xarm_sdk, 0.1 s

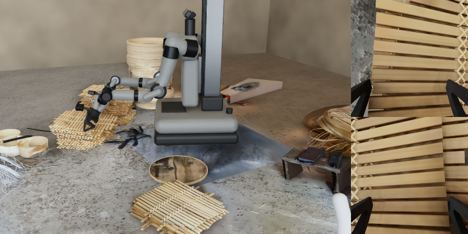R 624 -92 142, 57 15 -81, -8 -97 -24, 90. L 634 154 147, 56 -21 -80, -1 -97 25, 90. Base. Camera 198 2119 908, -4 -94 -34, -100 4 0
right.set_servo_cartesian([623.6, -92.5, 142.2, -163.2, -32.6, -14.3])
right.set_gripper_position(850)
left.set_servo_cartesian([633.6, 153.6, 146.8, 162.4, -32.7, 9.3])
left.set_gripper_position(850)
base.move(0.0, 0.0, 0.0)

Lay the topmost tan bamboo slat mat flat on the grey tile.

right.set_servo_cartesian([622.6, -76.8, 154.4, -161.1, -31.7, -14.0])
right.set_gripper_position(843)
left.set_servo_cartesian([633.3, 143.7, 157.9, 161.6, -32.5, 8.9])
left.set_gripper_position(842)
